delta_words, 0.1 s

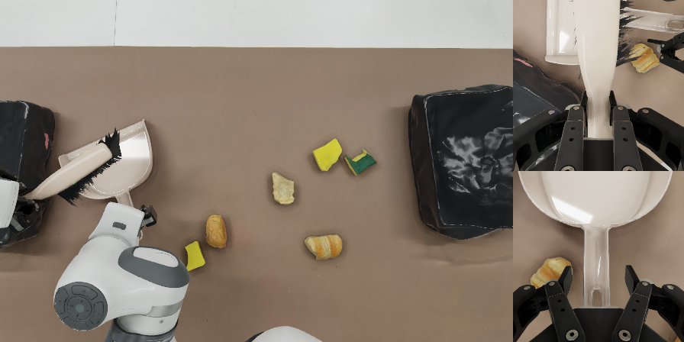R -263 775 -13, -15 93 34, 90 -1 43, 67. L -401 640 23, 0 100 0, 57 0 -82, 24. Camera 856, 3 99 12, 100 -3 0

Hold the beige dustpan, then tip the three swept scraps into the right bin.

R left 11 down 14 away 11 tipaway 1 tipleft 1 open 1 L tipaway 0 close 24
